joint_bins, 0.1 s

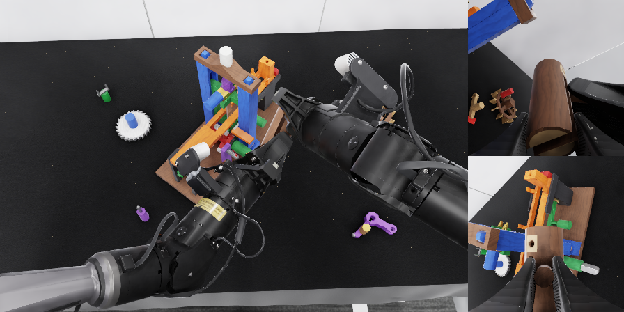R joints 46 76 -67 -31 47 96, 307 -96 239, 70 23 -67, -33 -73 -59, 13. L joints -67 91 -47 -41 -44 -30, 277 -61 211, 77 -63 -9, -23 -41 88, 34. Camera 2 -3 704, 47 0 -88, -4 -100 -2

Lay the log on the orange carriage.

128 128 128 128 128 128 0 128 128 128 128 128 128 0
